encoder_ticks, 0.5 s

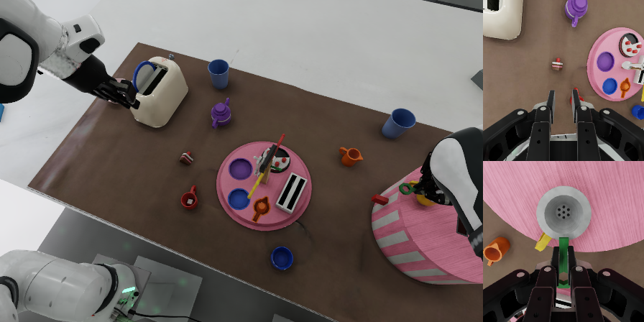R joints -24 -7 29 -115 4 107 81, 519 -339 233, 0 -1 -100, -98 -22 1, 11. L joints 2 -35 1 -127 -14 106 3, 430 398 345, 25 -22 -94, 7 -97 25, 24. Camera 151 -4 859, 40 16 -90, 36 -93 -1
1769,1963,2373,745,2096,3266,2973,11,2066,1654,2064,598,1886,3258,2081,24

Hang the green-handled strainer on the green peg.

1772,1955,2366,780,2108,3227,2973,0,2066,1654,2064,599,1886,3258,2081,24
